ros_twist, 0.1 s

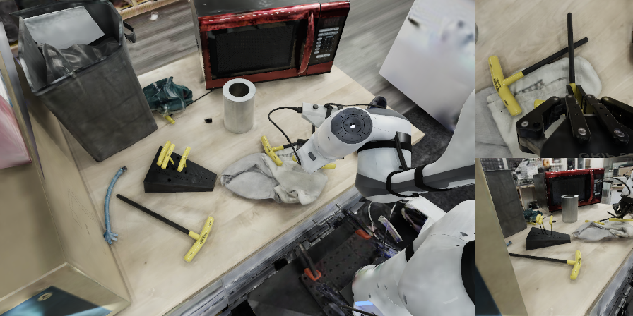R 378 -82 49, 32 -29 -90, -70 -71 -2, 13. Camera 110 383 760, 46 -31 -83, -57 -82 0

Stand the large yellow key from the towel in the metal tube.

twist: {linear: {x: 0.087, y: 0.031, z: 0.114}, angular: {x: 0.39, y: 0.02, z: -0.63}}
gripper: {position: 0.000}
